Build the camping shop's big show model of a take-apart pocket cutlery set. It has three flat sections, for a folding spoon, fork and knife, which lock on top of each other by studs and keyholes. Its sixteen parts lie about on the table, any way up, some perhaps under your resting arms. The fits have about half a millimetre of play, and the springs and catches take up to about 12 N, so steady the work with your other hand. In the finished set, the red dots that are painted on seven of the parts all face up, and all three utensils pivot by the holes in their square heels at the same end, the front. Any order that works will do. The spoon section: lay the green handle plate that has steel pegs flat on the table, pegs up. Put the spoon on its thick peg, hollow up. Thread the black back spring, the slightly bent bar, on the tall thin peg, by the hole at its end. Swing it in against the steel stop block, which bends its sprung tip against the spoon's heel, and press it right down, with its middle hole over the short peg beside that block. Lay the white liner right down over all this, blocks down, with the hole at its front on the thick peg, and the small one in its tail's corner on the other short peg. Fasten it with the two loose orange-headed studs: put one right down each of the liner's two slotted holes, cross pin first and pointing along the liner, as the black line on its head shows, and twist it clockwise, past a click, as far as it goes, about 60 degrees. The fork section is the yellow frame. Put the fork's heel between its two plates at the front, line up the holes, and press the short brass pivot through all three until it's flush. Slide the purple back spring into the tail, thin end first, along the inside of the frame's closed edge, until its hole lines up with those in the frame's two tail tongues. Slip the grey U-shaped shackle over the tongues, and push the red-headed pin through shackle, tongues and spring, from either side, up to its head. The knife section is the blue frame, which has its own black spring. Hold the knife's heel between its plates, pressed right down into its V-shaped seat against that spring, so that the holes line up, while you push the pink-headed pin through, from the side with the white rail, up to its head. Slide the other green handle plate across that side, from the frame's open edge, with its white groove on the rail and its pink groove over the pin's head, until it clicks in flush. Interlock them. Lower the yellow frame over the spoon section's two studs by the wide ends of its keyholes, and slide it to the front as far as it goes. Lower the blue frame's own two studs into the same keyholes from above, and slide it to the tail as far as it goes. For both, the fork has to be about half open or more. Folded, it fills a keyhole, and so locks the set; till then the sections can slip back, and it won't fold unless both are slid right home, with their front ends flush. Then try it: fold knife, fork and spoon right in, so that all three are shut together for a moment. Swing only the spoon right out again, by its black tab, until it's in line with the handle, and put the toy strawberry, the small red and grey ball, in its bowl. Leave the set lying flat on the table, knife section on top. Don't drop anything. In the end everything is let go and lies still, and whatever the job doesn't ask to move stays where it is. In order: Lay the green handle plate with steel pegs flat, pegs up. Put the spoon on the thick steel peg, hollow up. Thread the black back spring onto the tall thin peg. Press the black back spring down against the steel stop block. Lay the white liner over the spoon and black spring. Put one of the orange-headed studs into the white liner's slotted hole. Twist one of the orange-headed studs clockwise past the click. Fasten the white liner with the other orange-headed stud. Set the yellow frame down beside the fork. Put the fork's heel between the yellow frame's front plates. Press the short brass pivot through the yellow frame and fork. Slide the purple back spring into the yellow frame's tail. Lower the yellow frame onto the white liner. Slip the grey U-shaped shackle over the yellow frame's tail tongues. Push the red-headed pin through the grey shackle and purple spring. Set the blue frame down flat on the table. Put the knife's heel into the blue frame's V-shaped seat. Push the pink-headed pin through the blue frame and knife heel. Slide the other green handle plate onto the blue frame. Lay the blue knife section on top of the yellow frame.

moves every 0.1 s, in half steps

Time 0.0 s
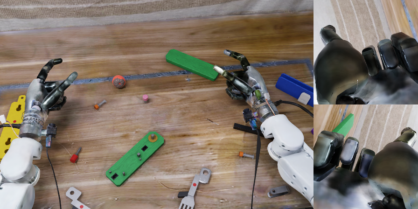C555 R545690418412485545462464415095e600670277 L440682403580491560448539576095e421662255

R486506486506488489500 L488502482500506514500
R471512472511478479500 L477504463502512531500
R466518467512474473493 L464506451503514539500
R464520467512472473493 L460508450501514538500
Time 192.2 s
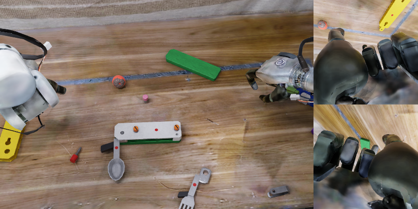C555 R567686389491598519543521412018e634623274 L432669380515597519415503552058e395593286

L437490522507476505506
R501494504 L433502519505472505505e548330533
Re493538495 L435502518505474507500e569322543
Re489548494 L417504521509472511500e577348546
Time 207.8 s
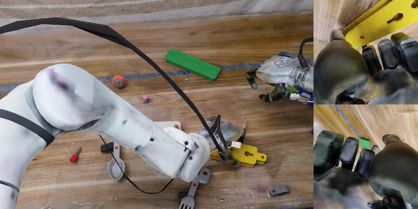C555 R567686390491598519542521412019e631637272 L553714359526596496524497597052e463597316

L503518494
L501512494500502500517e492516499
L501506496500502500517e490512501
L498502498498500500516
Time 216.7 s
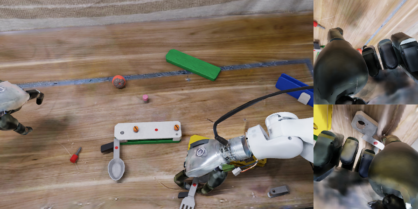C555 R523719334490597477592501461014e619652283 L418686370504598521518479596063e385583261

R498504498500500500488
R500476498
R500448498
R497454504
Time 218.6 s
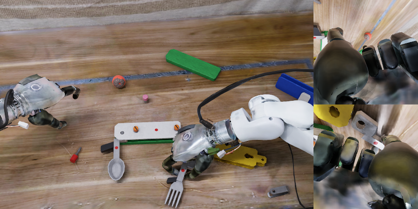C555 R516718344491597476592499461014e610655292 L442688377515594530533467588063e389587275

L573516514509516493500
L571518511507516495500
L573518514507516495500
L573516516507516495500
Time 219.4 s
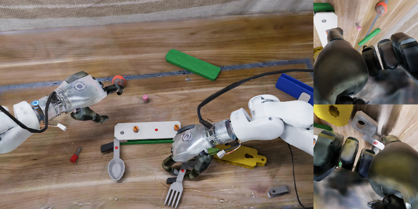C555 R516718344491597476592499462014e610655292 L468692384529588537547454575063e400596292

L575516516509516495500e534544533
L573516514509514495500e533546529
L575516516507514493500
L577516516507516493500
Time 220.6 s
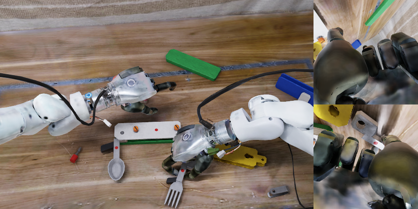C555 R516718344491597476592499462014e610655292 L502697393547579540559439552063e423617305

L532508502502506498500e524534499
L523504507501502496500
L520504505
L520504503502504498500
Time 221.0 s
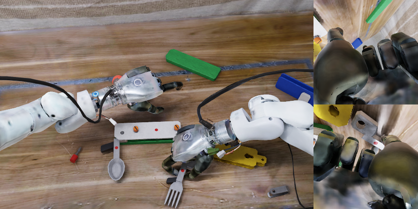C555 R516718344491597476592499462014e610655292 L506698394549578540560437550063e427622306

L520504501
L518504502502504498500e519524496
L516504500e515526494
L510502503
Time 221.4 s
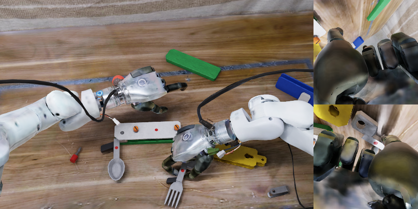C555 R516718344491597476592499462014e610655292 L509698394550577540561436547064e430625306

L506502501
L502504498
L502504498
L502502498
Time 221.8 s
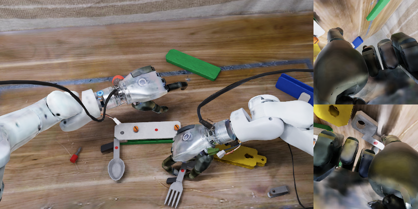C555 R516718344491597476592499462014e610655292 L509698394550577540560436548064e430625306

L503502496
L503502496
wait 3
R500500502
R502502502502498500490
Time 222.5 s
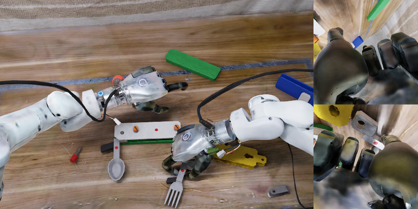C555 R516718344491597476592499462014e610655293 L510698394550577540560436548064e430625306

R501502504
R503500504
R503498506
R503500504
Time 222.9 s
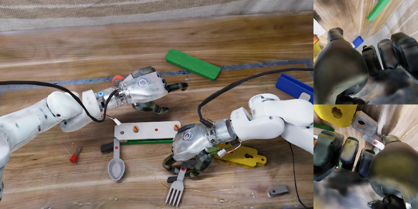C555 R517718345491597477593499462014e610654293 L510699394550577540560436548064e430625306

R501500506
R501500506
R501498506
R501500506
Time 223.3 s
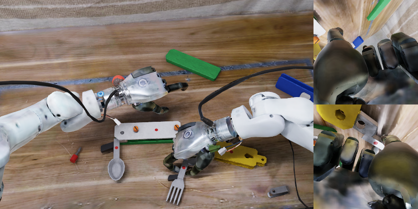C555 R517718346491597477593499462014e609654294 L510699394550577540560436548064e430625306

hold
hold
hold
hold
R503498508
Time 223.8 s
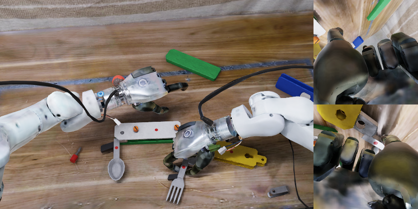C555 R517718347491597477593499463014e609654294 L510699394550577540560436548064e430625306

R504500515
R505498521
R505500521
R506500519
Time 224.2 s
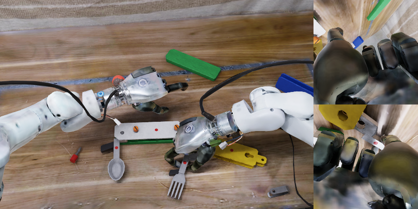C555 R518718350491597477593500463014e608654297 L510699394550577540560436548064e430625306

R506500517
R504500513
R504500515500502502490
R504500515
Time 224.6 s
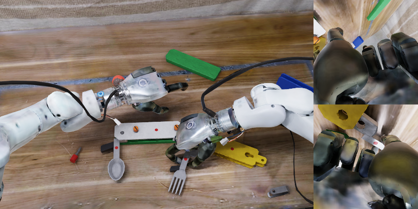C555 R519718353490597477593500462014e607653298 L510699394550577540560436548064e430625306

R504500515
R503500508
hold
hold
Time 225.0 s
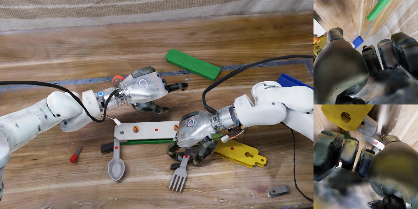C555 R519718354490597477592500462014e606653299 L510699394550577540560436548064e430625306

hold
R500500500500500500514
R500500500500500500511
R500500500500500500509
hold
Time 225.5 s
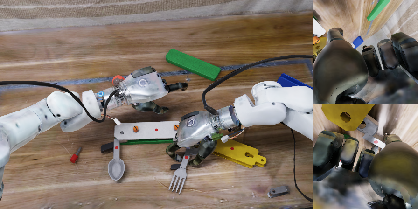C555 R519718354490597477592500462020e606653299 L510699394550577540560436548064e430625306

hold
hold
R505474507
R508448513
R532454534513494496487
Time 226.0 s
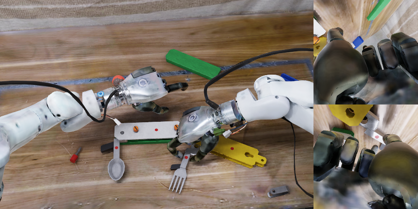C555 R520712356490597477593501463018e607651300 L510699394550577540560436548064e430625305

R551476545521488493487
R555486544519488492494
R555488546517488494493 Le499512494
R560488548519488494493 Le499514492
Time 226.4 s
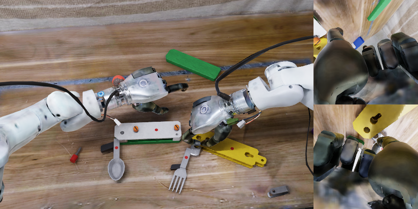C555 R531710363497599490596500473000e608646304 L510699394550577540561436547064e430626305

R560488550521488495500e512466518
R543508538517492496500e511474511
R533532527511494495500
R516536504
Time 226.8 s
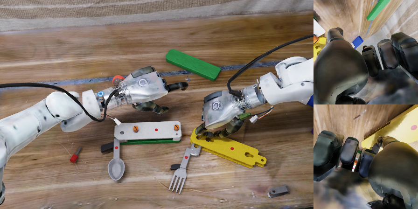C555 R539713370501600500598499478000e609642306 L510698394550577540560436548064e429627304

R504516501
R499506504e512480504
R500510502e513474506 Le501512494
R506512497 Le501514494
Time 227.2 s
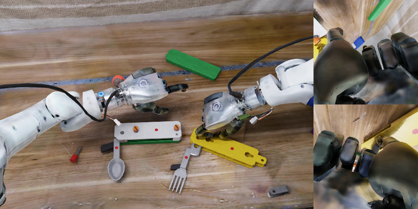C555 R539715371500600500597501478000e610640306 L510699394550577539561437547064e429627304

R503514490 L499496504
R507508495 L504490486509508507494
R507508495 L506488467517516520494
R507508495e512482502 L509480459521522523491
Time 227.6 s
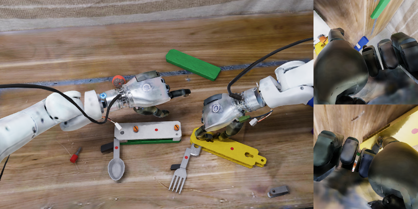C555 R539715370499600500598501478000e611640306 L511699389546578542569439538058e424625303

R506508497e512478504 L509476459521522523494
R507508495 L509486459521520525491
R504508497 L510488457521522525494
R504508497 L510494455521522523491
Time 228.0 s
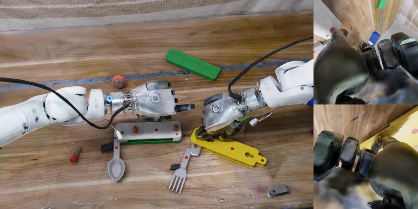C555 R539715370499600500598501478000e612637307 L513697381539579547584448519044e417618302

R504508497 L509498459521522523494e478478495
R504508497e506486503 L512504457519522525492
R504508497e508484503 L514502457519520523495
R505508495 L514500457521522523493
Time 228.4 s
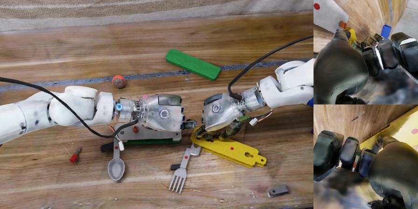C555 R539715371499600500598501478000e613636307 L514699373533579552592461501033e414614302

R505508495 L512506455519522523500
R505508495 L512512455519522523500
R505506495 L512516455521522525500
R505506495 L512520457519520523500
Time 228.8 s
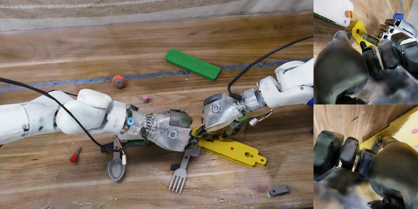C555 R539715371499600501598501478000e613635307 L516703364527576560596481481028e413609302

R504506497 L513518461516518518500
R504506497e506486503 L512516467512514516500
R505506495e506484503 L509514475509512511500
R505508495 L509512479507510509500
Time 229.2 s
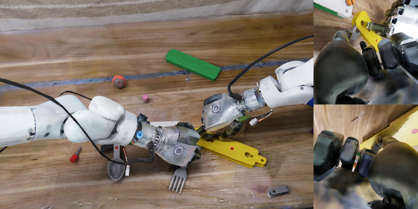C555 R539715371499600501598501478000e614633308 L518706359525573563596492471028e414607303

R505506495 L504512484507508509500
R504506497 L506508485505506507500
R504506497 L506508487505506507500
R505506495 L504508486505506507500
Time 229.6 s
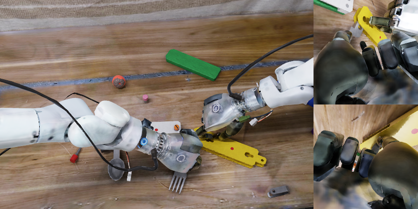C555 R539715371499600501598501478000e614633308 L518708356524572565595498468028e415607304

R505506495 L504510486505506507500
R504506497 L503506490503504504500
R504506497 L503502494
R504506497
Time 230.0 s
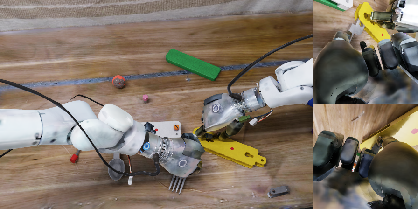C555 R539715370499600501598501478000e614633308 L519709355523571566594501466028e416607304

R504506497
R505506495
R504506497
R504506497
R504506497
R504506497
R504506497e504492503
R504506497e504492503
R504506497
R504506497
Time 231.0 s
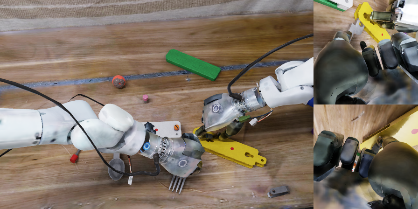C555 R539715370499600500598501478000e614632308 L519709355523571566594501465028e416607304

R504506497
R504506497 L500516500502502498500
R504506497 L500528498504502497500
R504506497 L499530494
R504506497 L499528492499500496500
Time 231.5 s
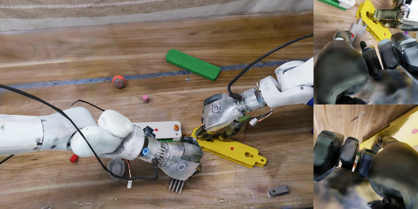C555 R539715370499600500598501478000e614632308 L519713355525569568593501464028e416609304

R504506497 L500522498
R504506497 L498524498500500498500
R504506497 L499522496502500498500
R504506497 L501516496
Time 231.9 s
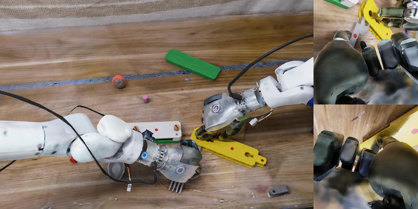C555 R539715370499600500598501478000e614632308 L519716354527568569593500464028e416612303

R504506497 L499516496
R504506497 L498516500
R504506497 L498516500
R504506497 L498512500498500500474
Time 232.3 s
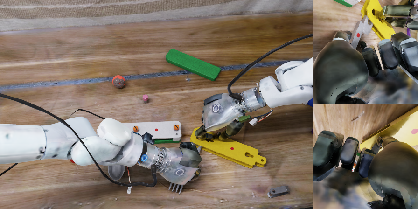C555 R539715370499600500598501478000e614632308 L519718354527568569593500464021e417614303

R504506497 L500506498498500500474
R504506497 L500504498500500500489
R504506497 L500504498500498500489
R504506497 L500504498500498500489
